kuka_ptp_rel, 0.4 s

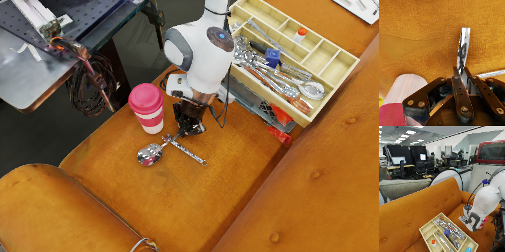R joints 33 85 -17 -106 44 173 92, 410 -52 28, -11 -32 -94, 95 -32 0, 12. Camera 611 -325 730, -25 38 -89, 85 53 -1

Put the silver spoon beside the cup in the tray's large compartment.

PTP_REL {A1 6.10, A2 -13.48, A3 -3.06, A4 -12.04, A5 -1.99, A6 -1.15, A7 -3.86}
GRIP(0.3)
